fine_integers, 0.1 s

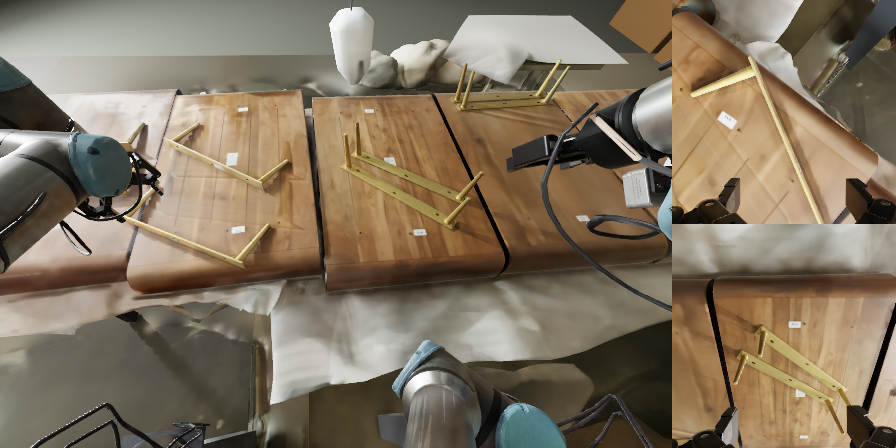R 380 -376 553, 49 0 -87, -1 100 0, 87. L 498 355 352, 7 -13 -99, -63 77 -14, 87. Camera 79 -8 878, 54 -9 -84, -10 -99 4
37968,-37551,55259,-77,26246,20,8731,49809,35526,35203,-10454,29348,-2250,8709

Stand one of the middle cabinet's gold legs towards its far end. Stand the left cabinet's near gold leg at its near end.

37968,-37551,55259,-77,26246,20,8731,52845,36511,23678,-16474,28975,-2542,8710
